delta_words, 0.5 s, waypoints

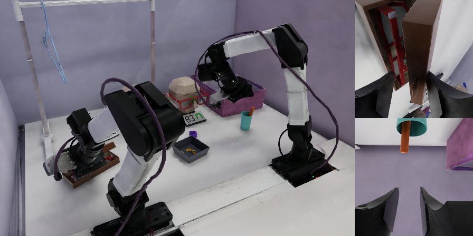R 289 437 981, 52 81 25, -45 1 89, 28. L -285 545 685, -47 77 43, -57 -63 52, 46. Camera 610, 0 49 87, 100 -1 0

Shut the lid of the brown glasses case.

R right 0 open 1 L right 16 down 31 near 14 ccw 1 open 1
